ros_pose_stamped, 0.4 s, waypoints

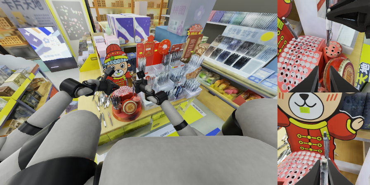R 563 82 282, 76 62 -19, 64 -77 -1, 9. L 490 185 303, 57 -60 -56, -73 -68 0, 14. Base. Camera 64 63 676, 71 -3 -71, -2 -100 2
right_pose: {position: {x: 0.5635, y: 0.0817, z: 0.2816}, orientation: {x: -0.727, y: -0.258, z: -0.598, w: 0.217}}
right_gripper: {position: 0.0088}
left_pose: {position: {x: 0.4904, y: 0.1848, z: 0.3032}, orientation: {x: 0.809, y: -0.352, z: 0.433, w: 0.186}}
left_gripper: {position: 0.0136}
base: {forward: 0.0000, left: 0.0000, turn_left: 0.000}

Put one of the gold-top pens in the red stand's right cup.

right_pose: {position: {x: 0.5637, y: 0.0819, z: 0.2688}, orientation: {x: -0.728, y: -0.258, z: -0.597, w: 0.217}}
right_gripper: {position: 0.0000}
left_pose: {position: {x: 0.4903, y: 0.1848, z: 0.3032}, orientation: {x: 0.809, y: -0.352, z: 0.433, w: 0.185}}
left_gripper: {position: 0.0146}
